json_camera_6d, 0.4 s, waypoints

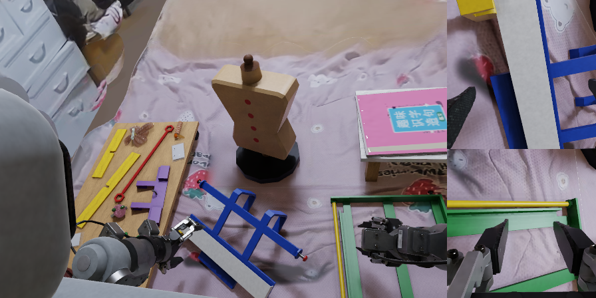R 309 199 773, -21 16 96, 11 -98 19, 47. L -74 238 868, 50 13 86, 53 -82 -19, 100. Camera 860, -22 -64 -74
{"right": {"position": [0.309, 0.199, 0.773], "rotation": [-0.971, -0.147, -0.187, 0.112, -0.976, 0.185], "gripper": 0.047}, "left": {"position": [-0.074, 0.238, 0.868], "rotation": [-0.682, -0.551, 0.481, 0.535, -0.824, -0.187], "gripper": 0.100}}

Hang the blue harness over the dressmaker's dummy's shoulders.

{"right": {"position": [0.325, 0.207, 0.774], "rotation": [-0.960, 0.126, -0.251, -0.192, -0.947, 0.259], "gripper": 0.047}, "left": {"position": [-0.032, 0.271, 0.836], "rotation": [-0.694, -0.424, 0.581, 0.460, -0.883, -0.095], "gripper": 0.100}}
